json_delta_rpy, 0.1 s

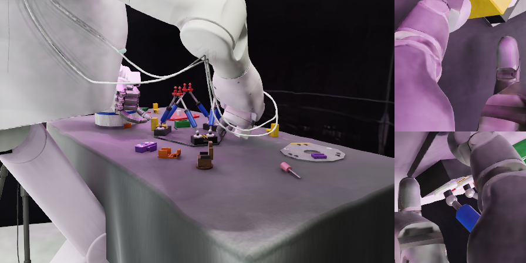R 514 -61 20, 1 59 -81, -98 -15 -13, 37, tips -53 -74 197, -49 -118 196, -27 -78 95, -8 -80 90, 11 -87 79. L 323 122 56, 63 -60 -48, -68 -73 3, 31, tips -51 75 194, -50 115 194, -30 81 94, -8 84 90, 10 90 79. Camera -225 -891 267, 58 78 -22, 80 -60 0

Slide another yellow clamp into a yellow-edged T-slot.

{"right": {"grip": 0.42}, "left": {"position": {"x": 0.4, "y": 0.1, "z": -0.5}, "grip": 0.36}}
